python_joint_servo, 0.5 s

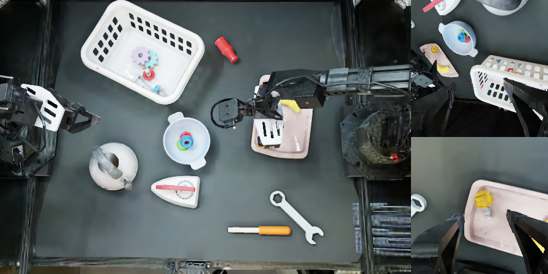R joints -12 1 35 16 57 -23, 9 -169 72, -23 0 -97, 97 5 -23, 53. L joints -2 -44 41 3 63 114, 6 222 253, 1 -51 -86, 48 76 -45, 60. Camera -200 -29 998, 21 1 -98, 1 -100 -1
right.servo_j([-0.205, 0.017, 0.603, 0.278, 0.989, -0.395])
right.gripper.move(0.053)
left.servo_j([-0.043, -0.775, 0.709, 0.047, 1.096, 1.992])
left.gripper.move(0.060)

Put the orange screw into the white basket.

right.servo_j([-0.181, 0.126, 0.676, 0.348, 0.830, -0.464])
right.gripper.move(0.014)
